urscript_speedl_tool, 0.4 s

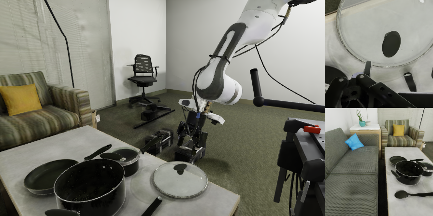R 97 378 656, -29 94 -18, 51 0 -86, 85. Camera 516, 0 29 96, 100 0 0

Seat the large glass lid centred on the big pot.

speedl(in_tool([0.001, -0.001, 0.000, 0.00, 0.00, 0.00]), a=5)
rq_move(11)
